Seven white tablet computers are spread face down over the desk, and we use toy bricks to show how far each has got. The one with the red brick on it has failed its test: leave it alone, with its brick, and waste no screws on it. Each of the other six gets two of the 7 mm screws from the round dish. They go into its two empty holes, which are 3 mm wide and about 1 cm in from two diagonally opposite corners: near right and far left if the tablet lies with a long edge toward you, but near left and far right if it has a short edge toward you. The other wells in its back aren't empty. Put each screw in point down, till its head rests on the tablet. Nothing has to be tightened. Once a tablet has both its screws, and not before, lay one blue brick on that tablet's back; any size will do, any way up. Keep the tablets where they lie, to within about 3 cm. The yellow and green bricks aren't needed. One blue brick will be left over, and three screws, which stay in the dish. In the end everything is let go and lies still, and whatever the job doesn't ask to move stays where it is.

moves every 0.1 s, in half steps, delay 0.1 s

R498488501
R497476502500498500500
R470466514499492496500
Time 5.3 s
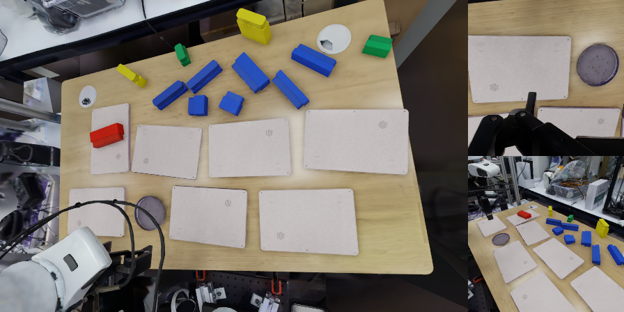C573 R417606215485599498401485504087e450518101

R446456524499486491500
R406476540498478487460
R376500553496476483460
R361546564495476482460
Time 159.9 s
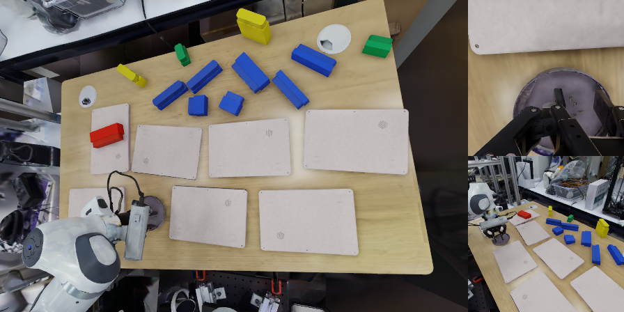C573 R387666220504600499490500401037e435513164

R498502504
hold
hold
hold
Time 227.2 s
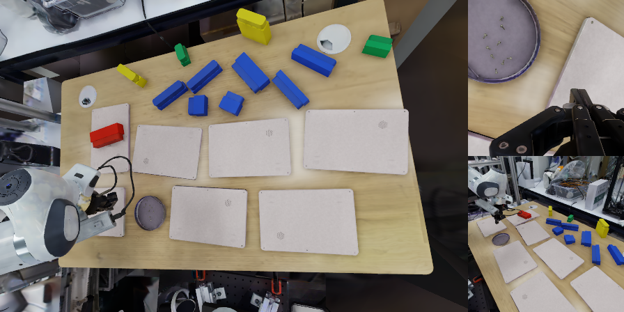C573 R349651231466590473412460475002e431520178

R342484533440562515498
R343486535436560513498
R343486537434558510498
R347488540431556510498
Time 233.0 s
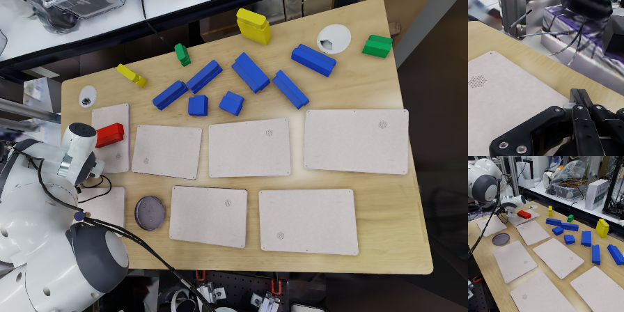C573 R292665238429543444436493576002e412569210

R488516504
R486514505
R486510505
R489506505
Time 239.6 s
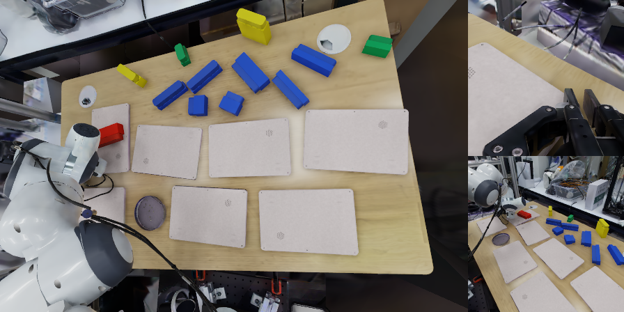C573 R290668239428543445436492577018e411573210

R510492498498498497519
R511492495496498498512
R510492493
R511492492
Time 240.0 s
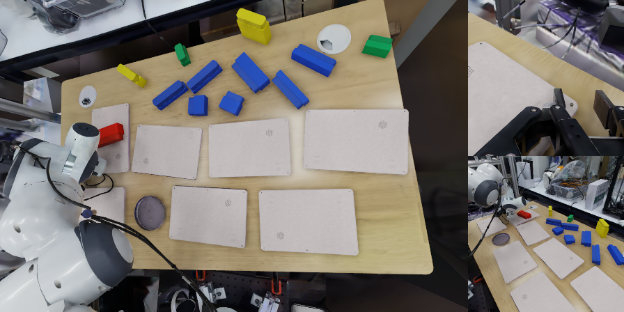C573 R289668240428543445436491577037e411573210

R511492492
R511492492
R511492492
R510492493
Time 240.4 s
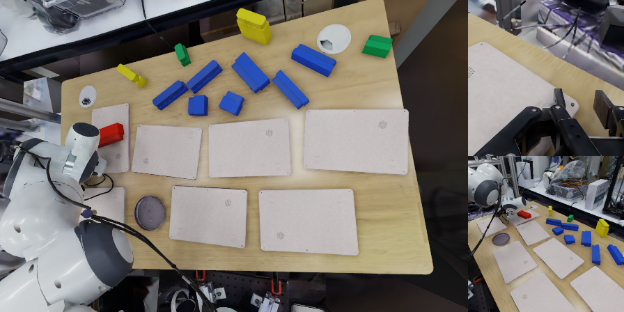C573 R290668240429543445436492577037e411573210

R508492494
R507492495
R505492497
R505492497
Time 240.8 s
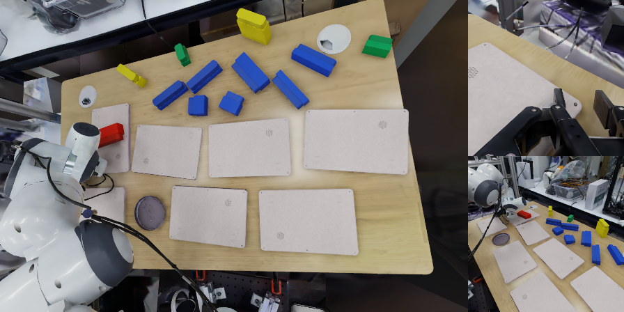C573 R290668239429543444436493576037e411573210

R504492499
R503492500
R501492502
R501492502
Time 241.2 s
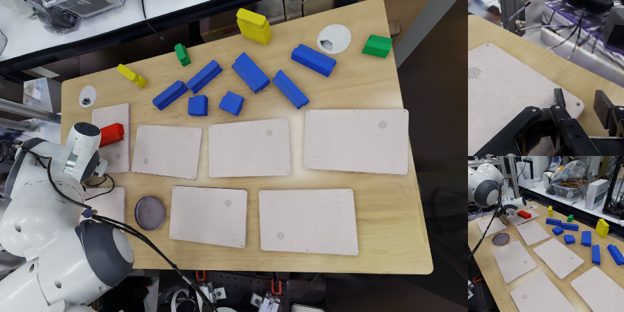C573 R291668239430543443435494576037e411573210

R498492501
R497492502
R493492505
R493492505
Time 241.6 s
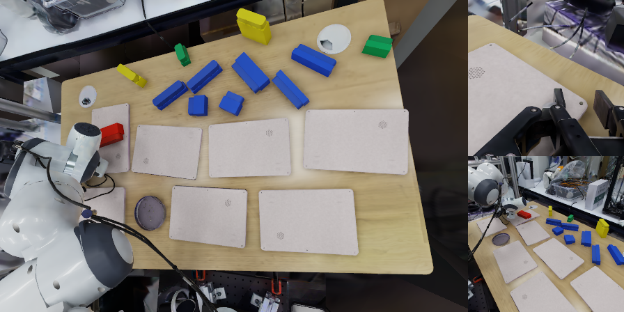C573 R292668238430543443435494576037e412572210

R493494505
R494498502
R494500502
R494502502
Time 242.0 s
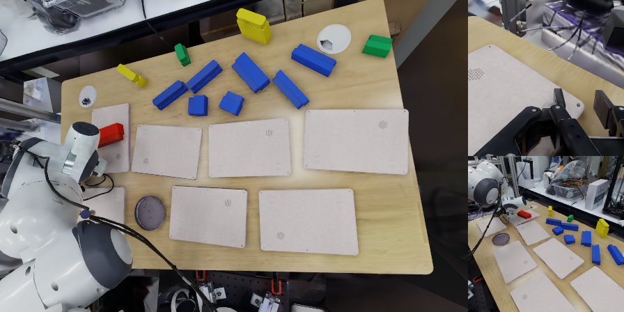C573 R291667239430543444435493576037e412572210

R494502502
R494502502
R494502502
R494502502
R494502502
R495502503
R495502503
R495500503
R495500503
R497496502
R497492502
R490494500
R485496496
R485498496
R482498495500502500463
R480500497500502500463
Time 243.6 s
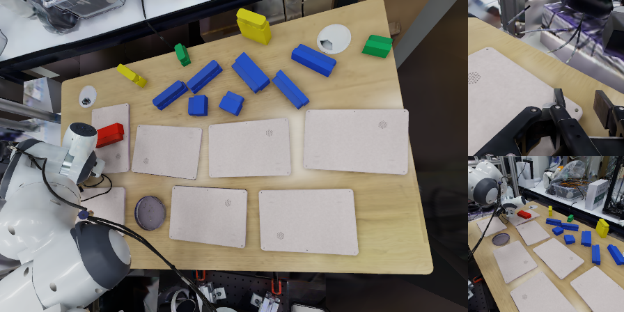C573 R290667238430544444435493576034e411572210

R482500495500502500466
R487500499498502501476
R491502501498502501486
R495504503
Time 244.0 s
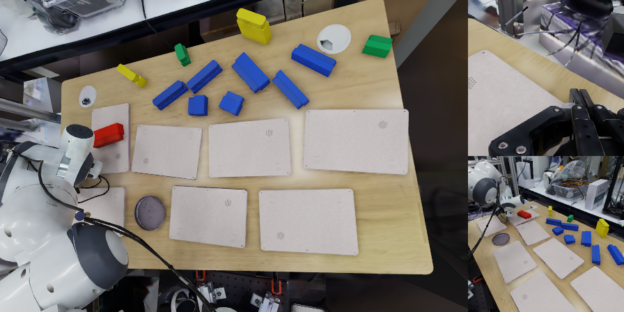C573 R288667237430544444435493576000e410572209

R498504504
R497506502
R497506502
R497506502
R495504503
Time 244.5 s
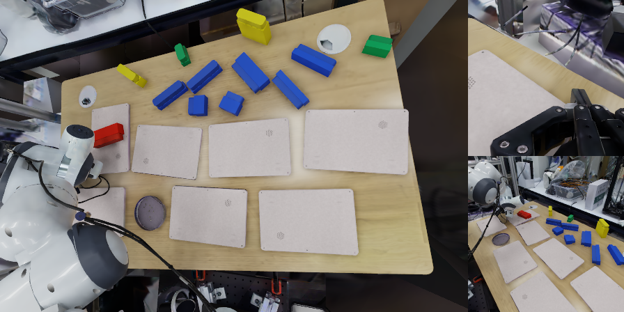C573 R288667237430544444435493576000e410572209

R495504503
R497504502
R497504502
hold
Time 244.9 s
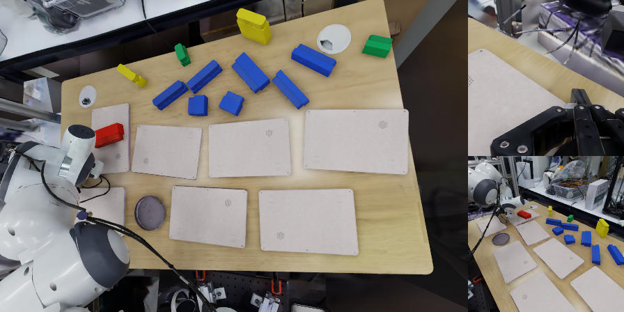C573 R287668238429544445436493577000e409573209

hold
hold
hold
hold
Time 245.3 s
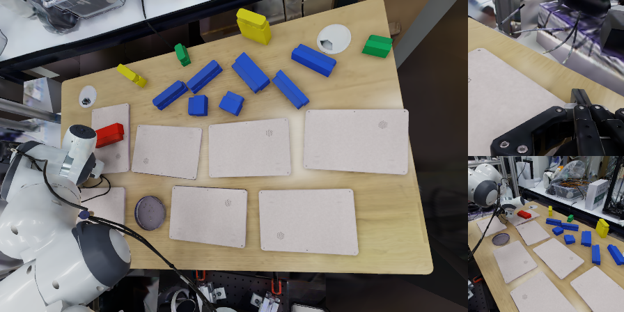C573 R287668238429543445436493577000e409574209

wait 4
R504500499
R504500499
R506500501
R506500501
R507500503
R508500501
R510500503
R511500505
R511500505
R511500505
R510500503
R508496501
R507494500
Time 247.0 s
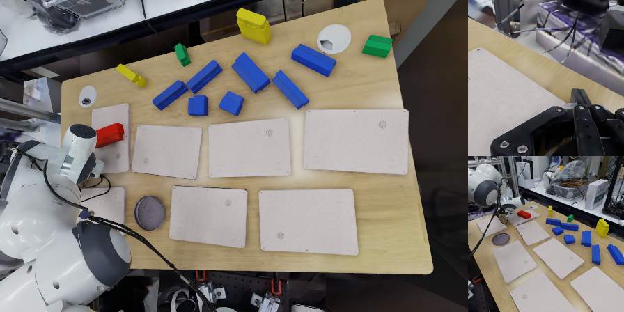C573 R288668239429543445437493577000e410574209

R510492500500498500536
R510488500500498500536
R510488500500498500534
R509486499500496500524
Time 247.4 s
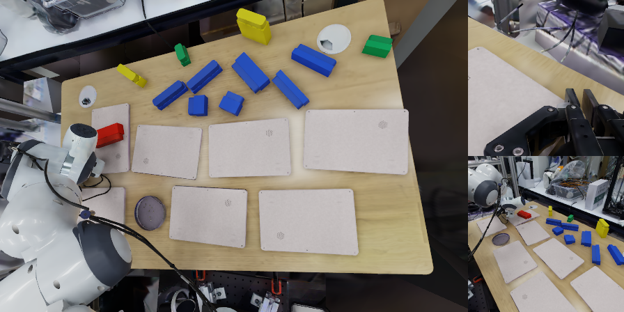C573 R288668239428543445437493577027e410574210

R508486497500496500515
R508488497500496500505
R507490495
R507492495
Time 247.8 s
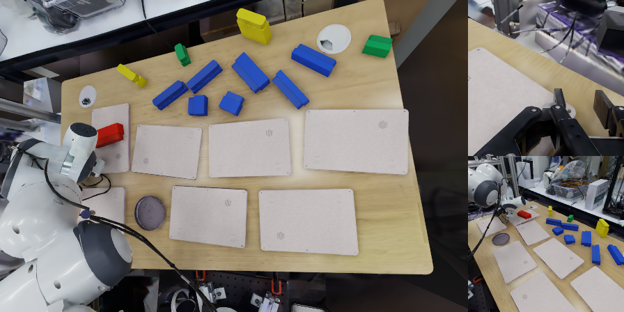C573 R288667239428543445436493577037e410574210

R508492497
R508494497
R506496498
R506500498
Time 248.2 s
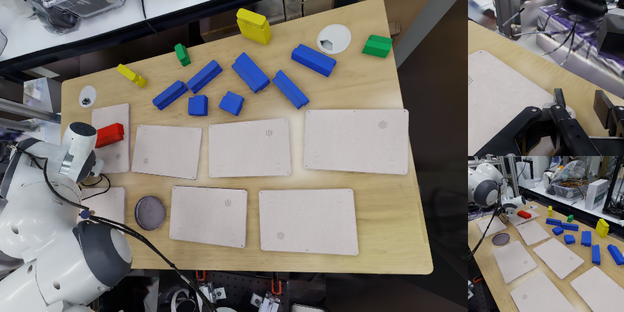C573 R288666239429542444436493576037e410573210

R507504495
R507506495
R505506497
R503502498
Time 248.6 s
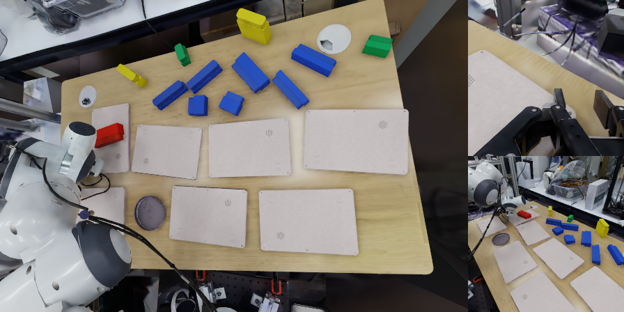C573 R289666239429543444436493576037e410573210

hold
hold
hold
hold
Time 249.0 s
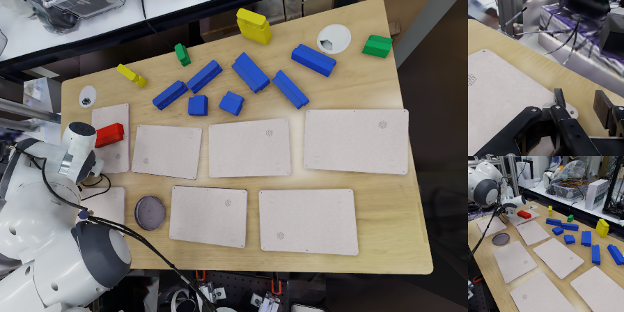C573 R289666239429543444435493576037e410573210

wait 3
R498498501
R498494501
R494498499
R492504499
R490506497
R486506498500502500463
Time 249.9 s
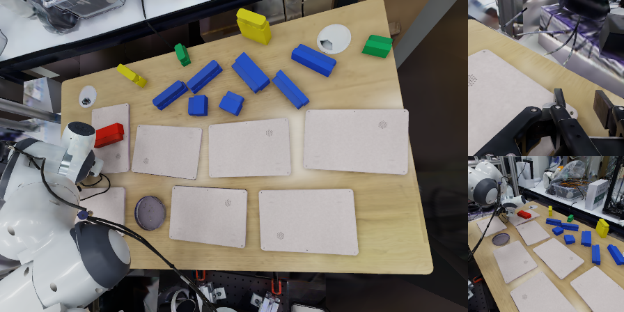C573 R289666239429543444435493576037e410572209

R483506497500502500463
R483506497500502500466
R484508499500502500477
R485508503500502500487
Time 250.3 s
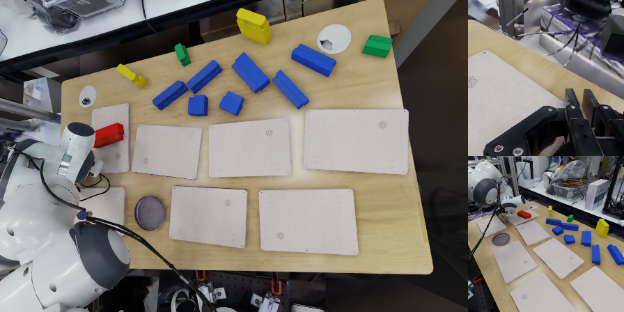C573 R288666238430543443435493576003e410572209

R486510505
R486510505
R486512505
R486512505
R486514505
R486514505
R486514505
R486514505
R486516505
R487514506
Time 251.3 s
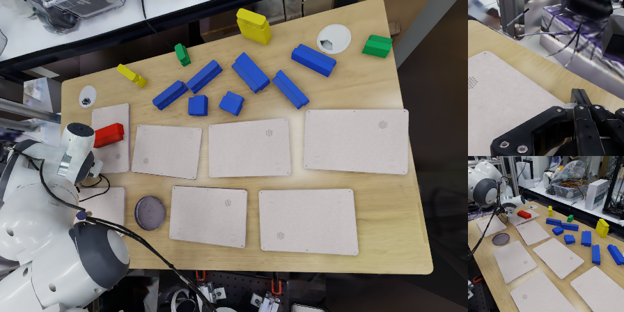C573 R288667237430543443435493575000e410573209

R489512508
R491508509
R493502507
R496500505
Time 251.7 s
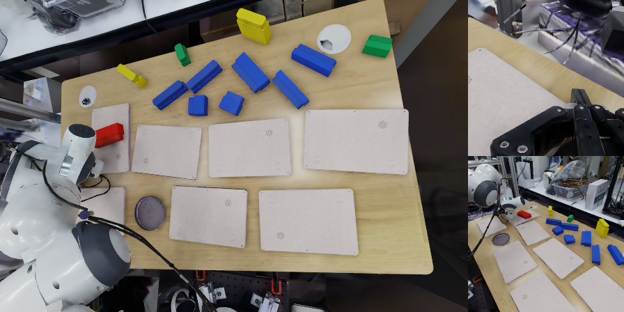C573 R287668238429543444436493576000e409575209

hold
hold
hold
R502498496
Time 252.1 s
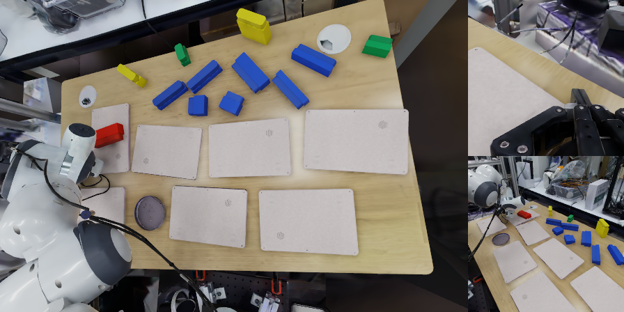C573 R287668239429543444436493576000e409575209

R502498496
R502498496
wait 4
R503498498
R503498498
R506498498
R506498498
R507498500
R510498500
R511496502
R511496502
R511496502
R510494500
R509494499
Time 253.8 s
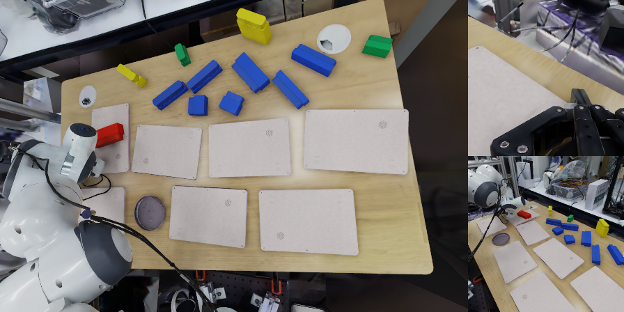C573 R287669239429543444436493577000e409575209

R509494499
R509492499
R509488499
R509486499501500502536
R509486499501500502536
R505488497501500502533
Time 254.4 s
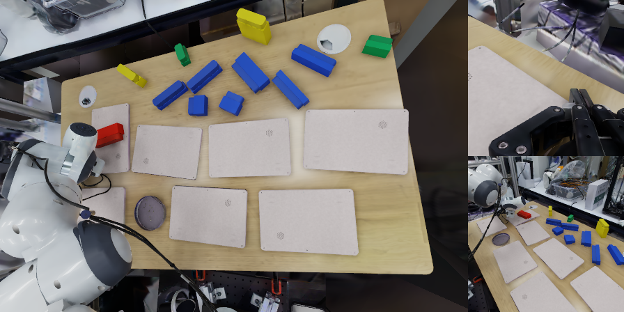C573 R289667239429544444436494577018e410573210

R502490496501500502524
R498492497500500503514
R496494498500500503505
R497496500
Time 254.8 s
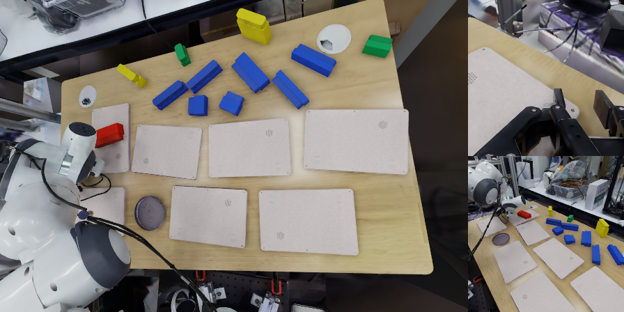C573 R289667239430544444436494576036e410572210

R497496500
R497496500
R497496500
R497496500
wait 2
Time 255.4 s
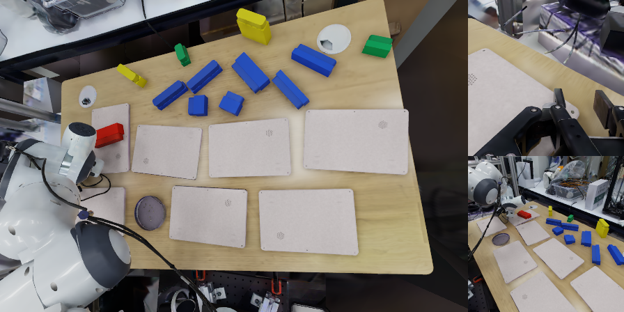C573 R289666239429543444436493576037e411572210

hold
hold
R500486500502500499500
R500474500
R519456496511496492500
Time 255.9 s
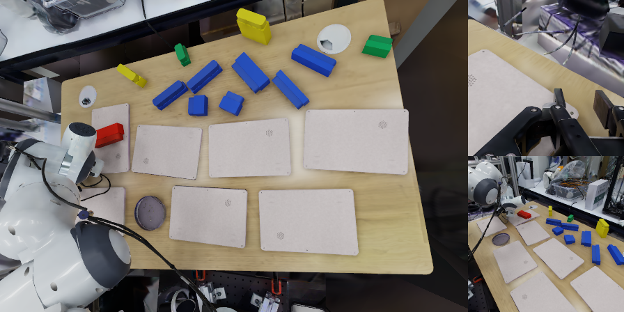C573 R289665239429543444436492576037e411569209

R539444492520496486500
R582444484533492477500
R620450476544490469500
R662466469550486463500
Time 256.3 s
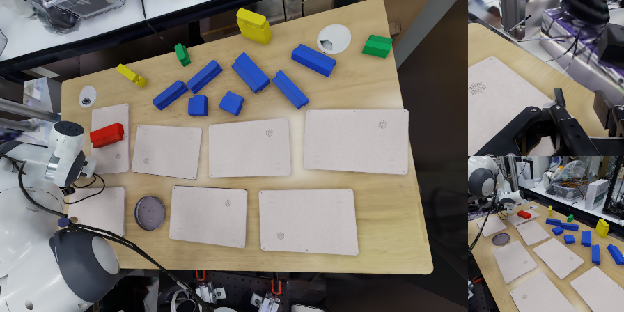C573 R294657238433552447433488574037e414558205

R687474463552486459500
R702484460550484460500
R708488458550484460500
R711494459548482461500
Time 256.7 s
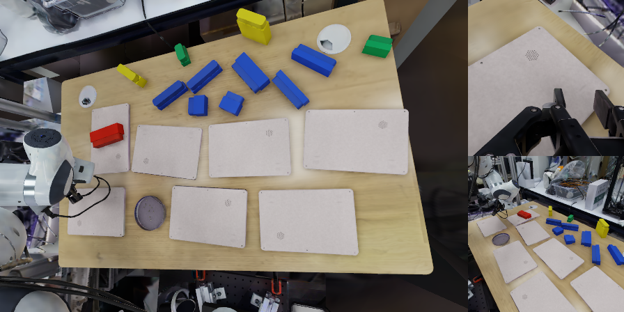C573 R319654234447573457426485565037e421537194

R708494458548482461500
R705496461547480462500
R699496463546480461500
R693502464546478461500
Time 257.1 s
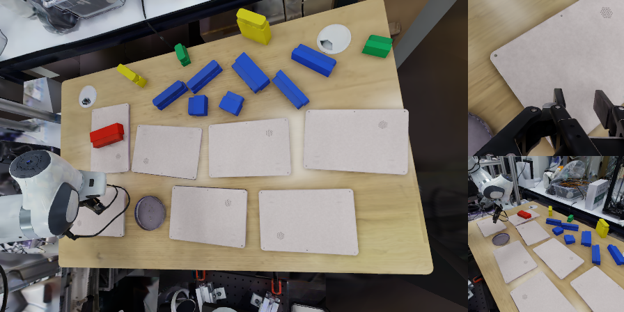C573 R353656227468590471417488554037e428521177

R685506467547476459500
R657512473544478462500
R630516477541480464500
R583518486532484473500
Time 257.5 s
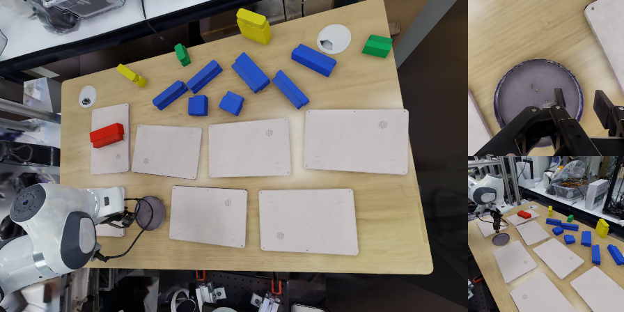C573 R376660222488598484410496543037e432514166

R548518495527488479500
R516516506520492486500
R499514513516494491500
R488510518512496496500
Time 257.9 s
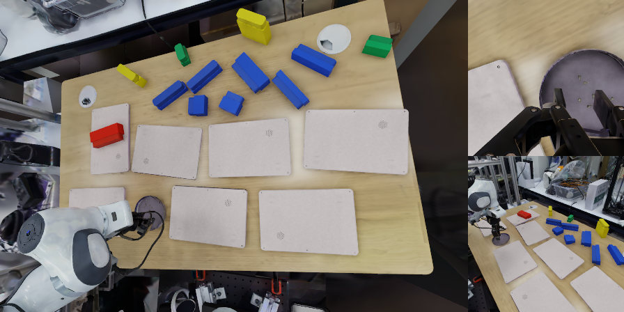C573 R385664219499600493407501538037e433513163

R482510520509496499500
R479510519507498500500
R478512521506498501500
R476510522506498501500
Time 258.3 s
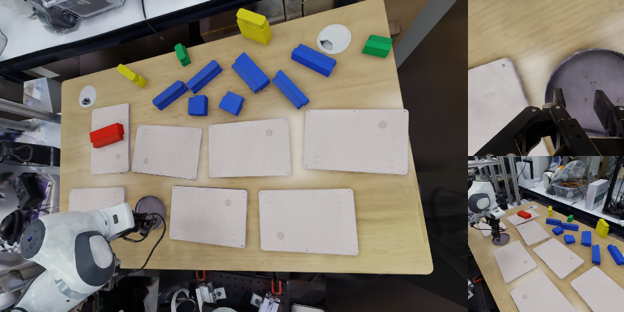C573 R386665219499600494407502537037e433513163

R475506520506498501500
R473504521506498501500
R473502521506498501500
R473502521506498501500
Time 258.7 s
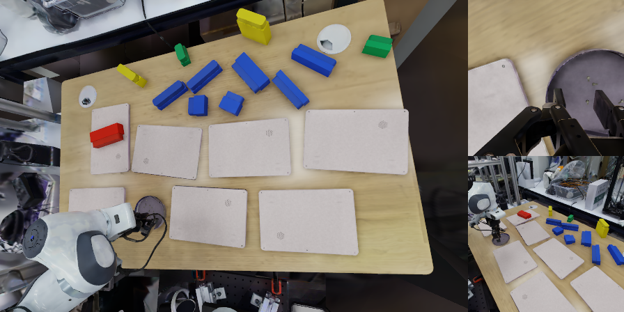C573 R385666219499600495407501537037e432514164

R477502519
R482502515
R488502511
R495502506
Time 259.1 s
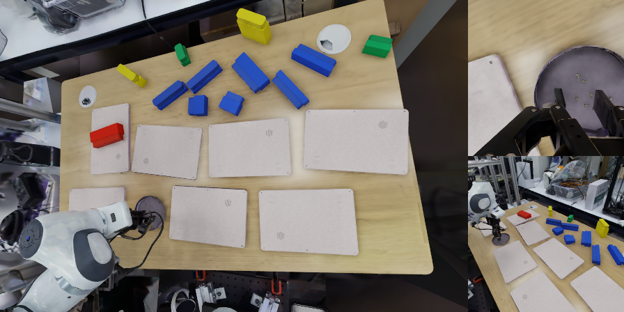C573 R383666221499600496407501536037e432514165

hold
hold
R503498498
R503498498
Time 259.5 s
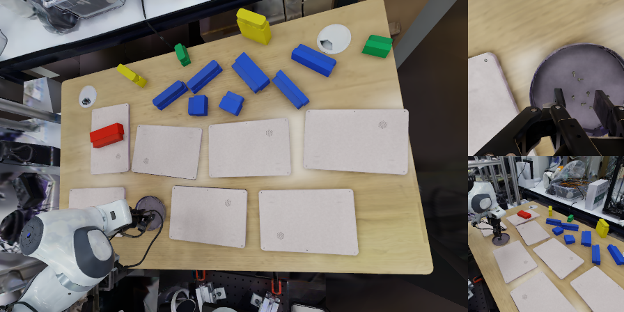C573 R382666222499600496407501537037e431515166

R503498498
R503498498
R503498498
R503498498
R503498498
R503498498
R503504498500500500477
R502510499500500500477
R502514499500500500481
R500518500500500500491
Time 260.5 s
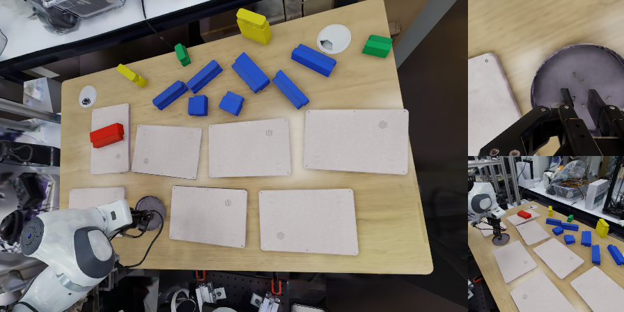C573 R383667222499600496407501536014e431515166

R500520500
R498520501
R498520501
R497518502
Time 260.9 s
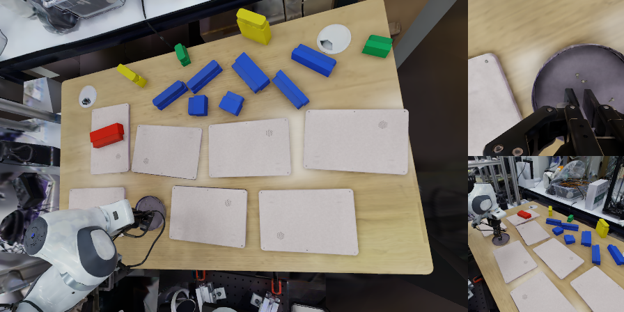C573 R383668222499600496407501536014e431515167

R496516501
R496514501
R496514501
R495512503
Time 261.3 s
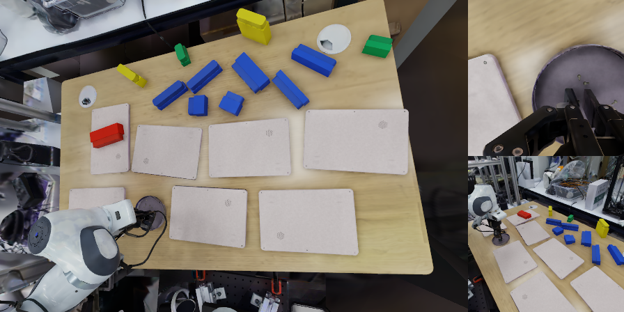C573 R383670221499600496407501536014e430516169

R495512503
R495512503
R494512502
R494510502
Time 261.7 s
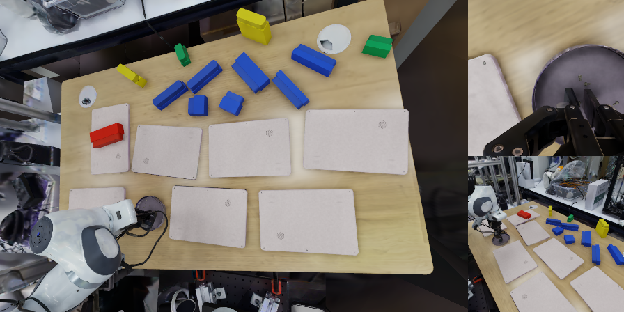C573 R383670221499600496407501536014e430516169

R494510502
R495510503
R495510503
R495510503
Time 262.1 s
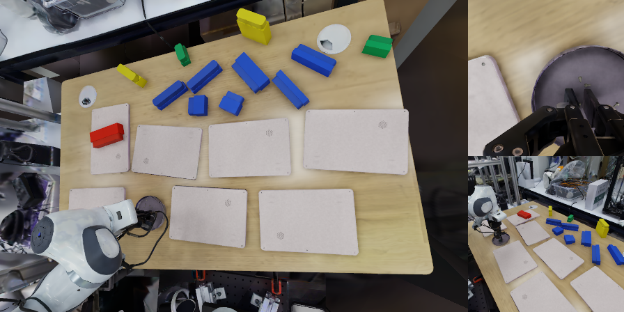C573 R383671221499600496407501536014e430516170

R495508503
R495506503
R497502502
R497502502
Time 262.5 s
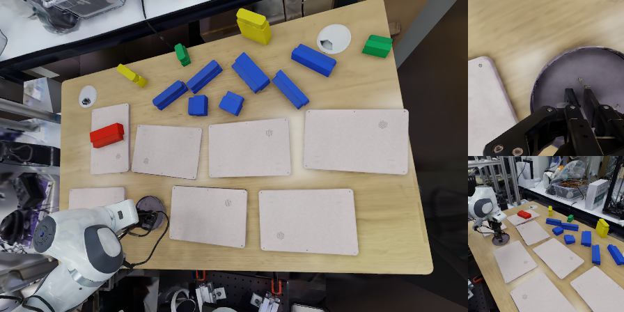C573 R383672222499600496407501537014e429517171

hold
hold
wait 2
R500502500500500500486
R500502500500500500486
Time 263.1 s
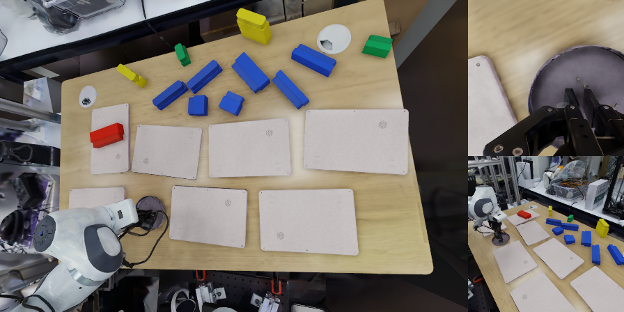C573 R382672222499600496407500536007e429517171

R502502499500500500489
R505502497
R505502497
R505502497
R505502497
R505502497
R505502497
R505502497
R505502497
R505502497
R505502497
R505502497
R505502497
R505502497
R505502497
R505502497
R505502497
R505502497
R505502497
R505502497
R505502497
R505488497
R506474498500498497498
R510448503501486492498
R514424510502474486498
